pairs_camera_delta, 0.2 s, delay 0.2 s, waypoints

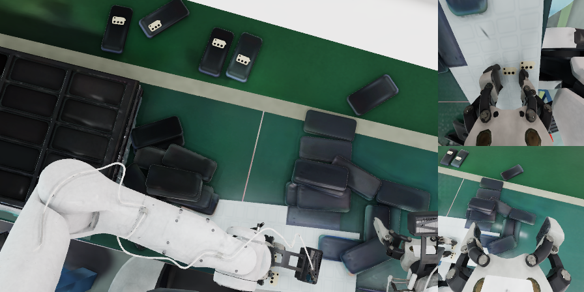R 368 137 976, -3 -70 71, 100 -4 1, 120. L 113 255 1107, 32 23 92, -22 96 -17, 37. Camera 1148, 0 -17 -99

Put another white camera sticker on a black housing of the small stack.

L: position x=+1 y=+1 z=+1 rotation rx=+0.0 ry=+0.1 rz=+0.0 grip=-16
